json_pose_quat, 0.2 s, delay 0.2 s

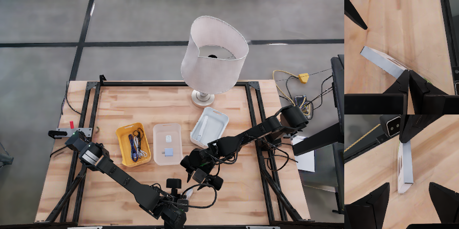R -198 -86 98, -55 40 -73, 58 82 0, 47. L -272 -33 91, 7 -53 -85, -99 5 -11, 0. Camera -313 4 1036, 43 0 -90, 0 -100 0
{"right": {"position": [-0.198, -0.086, 0.098], "rotation": [0.349, -0.282, -0.887, -0.113], "gripper": 0.047}, "left": {"position": [-0.272, -0.033, 0.091], "rotation": [0.159, 0.650, -0.708, 0.225], "gripper": 0.000}}

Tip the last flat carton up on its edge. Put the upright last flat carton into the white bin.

{"right": {"position": [-0.210, -0.078, 0.085], "rotation": [0.349, -0.279, -0.887, -0.113], "gripper": 0.030}, "left": {"rotation": [0.158, 0.650, -0.709, 0.226]}}
